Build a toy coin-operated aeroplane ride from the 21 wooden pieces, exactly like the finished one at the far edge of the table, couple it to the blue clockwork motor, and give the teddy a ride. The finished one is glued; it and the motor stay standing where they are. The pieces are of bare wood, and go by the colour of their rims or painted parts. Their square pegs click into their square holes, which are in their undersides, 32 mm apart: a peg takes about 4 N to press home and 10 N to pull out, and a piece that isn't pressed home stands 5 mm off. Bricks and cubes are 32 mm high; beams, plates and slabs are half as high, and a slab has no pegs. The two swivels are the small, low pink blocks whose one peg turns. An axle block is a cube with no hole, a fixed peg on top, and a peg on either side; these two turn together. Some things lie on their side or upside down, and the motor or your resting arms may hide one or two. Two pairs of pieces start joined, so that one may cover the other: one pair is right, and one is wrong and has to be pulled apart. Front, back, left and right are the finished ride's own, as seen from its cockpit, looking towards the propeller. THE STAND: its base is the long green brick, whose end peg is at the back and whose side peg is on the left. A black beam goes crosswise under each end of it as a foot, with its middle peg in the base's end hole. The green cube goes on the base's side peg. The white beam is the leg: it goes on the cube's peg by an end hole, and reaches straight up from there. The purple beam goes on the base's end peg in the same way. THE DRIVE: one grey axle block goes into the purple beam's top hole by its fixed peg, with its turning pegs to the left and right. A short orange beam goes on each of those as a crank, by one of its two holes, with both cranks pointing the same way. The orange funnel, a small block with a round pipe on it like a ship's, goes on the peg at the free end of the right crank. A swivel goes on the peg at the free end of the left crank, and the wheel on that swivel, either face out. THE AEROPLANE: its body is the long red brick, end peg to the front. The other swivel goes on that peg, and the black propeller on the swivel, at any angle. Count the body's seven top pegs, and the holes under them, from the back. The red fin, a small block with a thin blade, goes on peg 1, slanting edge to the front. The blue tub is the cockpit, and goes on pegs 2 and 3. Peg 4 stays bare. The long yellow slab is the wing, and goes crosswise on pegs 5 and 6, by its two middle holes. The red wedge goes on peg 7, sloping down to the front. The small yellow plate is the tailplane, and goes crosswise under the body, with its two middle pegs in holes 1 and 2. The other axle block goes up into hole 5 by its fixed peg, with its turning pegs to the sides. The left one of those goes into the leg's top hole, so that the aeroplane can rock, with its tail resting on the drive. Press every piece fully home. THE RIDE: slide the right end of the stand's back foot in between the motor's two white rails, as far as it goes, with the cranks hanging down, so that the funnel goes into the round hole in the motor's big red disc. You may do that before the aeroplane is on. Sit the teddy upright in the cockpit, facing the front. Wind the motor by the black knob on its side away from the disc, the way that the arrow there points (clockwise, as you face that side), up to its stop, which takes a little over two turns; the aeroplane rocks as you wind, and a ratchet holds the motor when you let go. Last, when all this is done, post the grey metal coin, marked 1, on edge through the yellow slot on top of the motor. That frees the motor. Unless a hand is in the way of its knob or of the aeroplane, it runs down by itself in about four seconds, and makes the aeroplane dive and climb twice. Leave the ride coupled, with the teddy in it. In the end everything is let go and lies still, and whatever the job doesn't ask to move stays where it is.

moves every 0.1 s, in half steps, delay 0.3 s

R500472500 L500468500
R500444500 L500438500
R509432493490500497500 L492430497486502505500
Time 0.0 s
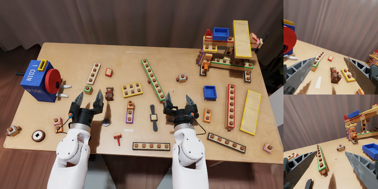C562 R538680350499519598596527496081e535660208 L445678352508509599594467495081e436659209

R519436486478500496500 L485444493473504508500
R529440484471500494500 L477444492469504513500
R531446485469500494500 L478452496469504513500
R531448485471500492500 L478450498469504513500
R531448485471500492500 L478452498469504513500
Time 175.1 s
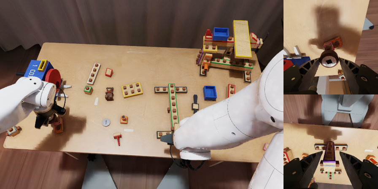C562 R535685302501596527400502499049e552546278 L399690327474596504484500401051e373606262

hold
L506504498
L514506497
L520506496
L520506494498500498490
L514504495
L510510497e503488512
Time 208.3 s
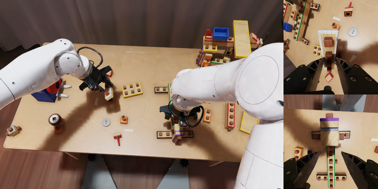C562 R535687323500600500400500501059e550555285 L464680356541591505419539457031e395598290

L550512494474476482490
L552516494474476482490
L551518492476476482490
L549522490474476482490
L551522492474476480490
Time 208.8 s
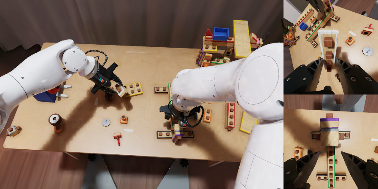C562 R535687323500600500400500501059e550555285 L478680355559581496441539430031e401604293

L551524492474476480490
L550526492474476482490
L551526492474476482490
L553524492476476480490
L551524490474476480490e521550488
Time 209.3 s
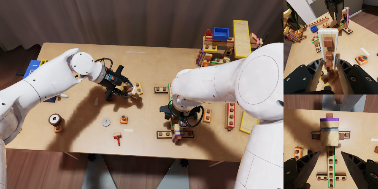C562 R535687323500600500400500501059e550555285 L490684354572569493462531413031e406611293

L547524488474478482490
L533516491485486487490
L528514494487488491490
L528512496485486491490
L527516492487488491490
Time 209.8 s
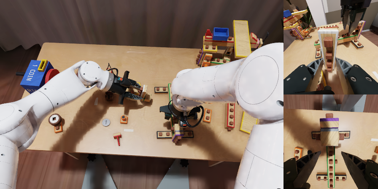C562 R535687323500600500400500501059e550555285 L501688352583555496485516403031e412621292

L524514494489490491490
L514510497494494495490
L512508497494494497490
L514506497494494497490
L518508495492494495490
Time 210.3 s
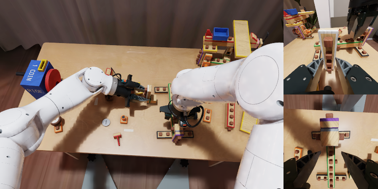C562 R535687323500600500400500501059e550555285 L507690351587549499495507400031e414625290

L518508495492492495490
L514510497494492497490
L510506495
L506504496
L504502496
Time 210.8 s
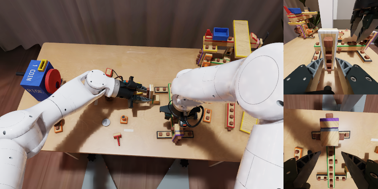C562 R535687323500600500400500501059e550555285 L510691351589545502501502400031e415627289

L502504498
L500504498
L502504498
L502502498
hold
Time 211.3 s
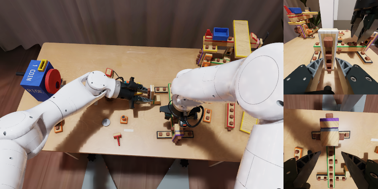C562 R535687323500600500400500501059e550555285 L511691351589545503502501400031e415627289

hold
R502520502500498500500
R502536504500496500500
R502536502
R502530500500498500500
R502526500
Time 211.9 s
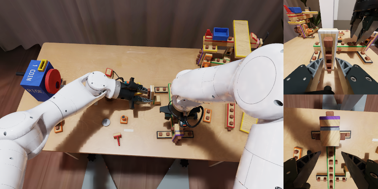C562 R535690323500600500400500500059e550556286 L511691351589545502502501400031e415627289

R502522500
R502518502
R502512502
R500512500
R500514502
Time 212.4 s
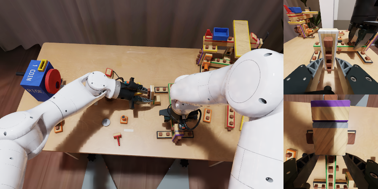C562 R535697323500600500400500499059e549562289 L511691351589545502502501400031e415628289

R500516502
R502510502
R502504500500498500460
R502500500500498500460
R500500500500498500460
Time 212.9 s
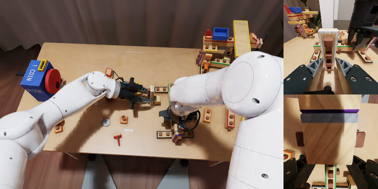C562 R535700323500600500400500499059e549564290 L511691351589545502502501400031e415628289

R500500502500500500470
R500500502500500502470
R500500500500500502470
hold
hold
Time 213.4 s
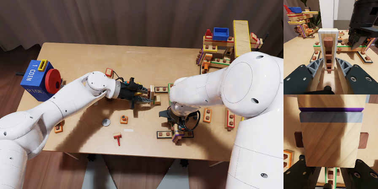C562 R535700323500600500400500498031e549565290 L511691351589545502502501400031e415628289

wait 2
L507500483
L513500469
L515502461500502498490
L513504463
L508504475
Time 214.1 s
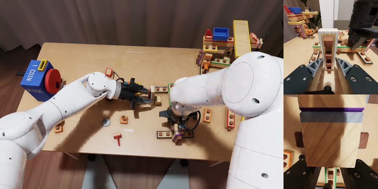C562 R535700323499600500400499498031e549565290 L512691349589545503503501400031e414628288

L504502480
L503502482
L504504482
L505504484
L501502488
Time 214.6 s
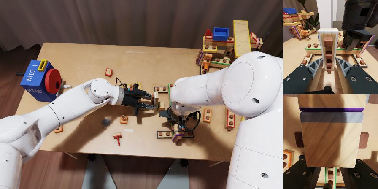C562 R535700323499600500400499498031e549565290 L515691343590543502502501400031e411629286

L503502492
L508504495
L512502495
L508502495
L502502498
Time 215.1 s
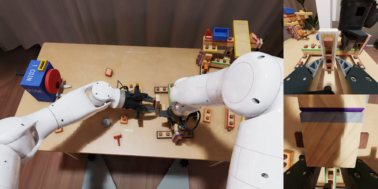C562 R535700323499600500400499498031e549565290 L517691340590544502502501400031e410629286

hold
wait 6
L502502500500502500490
L504502500498504500490
L504500498
L504496502
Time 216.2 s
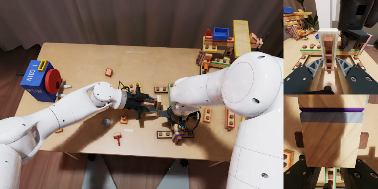C562 R535700323499600500400499498031e549565290 L518691339590544502502501400031e411629286

L506496501
L508496501
L508496503
L508496503
L512496501
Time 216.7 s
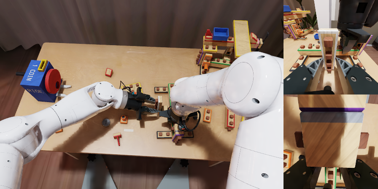C562 R535700323499600500400499498031e549565290 L519692339590544500500500400031e412630286

L514496501
L512494499
L508494499
L508494499
L508494499
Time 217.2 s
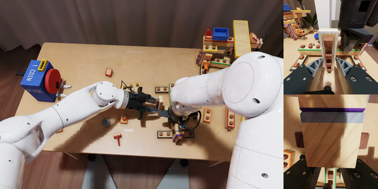C562 R536700323500600500400500499031e550565290 L520693339590545500501500400031e413630286

L508494499
L508494499
L508494499
L508494499
L508494499
L508494499
L508494499
L508494499
L508494499
L502494500
L496494500
L492494501
L496494500
L500494500
L500494500
L502494500
L502496500
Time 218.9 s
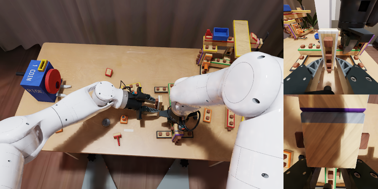C562 R535700323499600500400499498031e549565290 L519692339590544500500500400031e412630286

L500496502
L500496502
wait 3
L500498500502500500490
L498496500504498500490
L502496502
L504502500
L506502500
L508502499
L508502499
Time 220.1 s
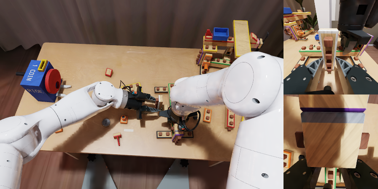C562 R535700323499600500400499498031e549565290 L519691339590544501501502400031e412629286

L508502499
L506502500
hold
hold
hold
